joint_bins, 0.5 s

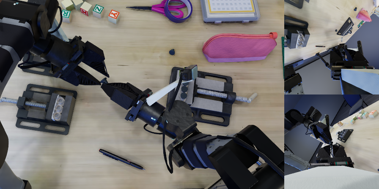R joints 34 91 15 74 -22 51, 281 32 162, 56 83 -3, 50 -36 -79, 10. L joints -11 105 87 -74 47 -31, 303 50 168, -15 -71 -68, 43 -67 61, 31. Camera 8 -2 859, 33 -7 -94, -1 -100 7

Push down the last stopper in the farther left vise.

128 128 128 128 128 128 0 126 127 126 129 128 128 84
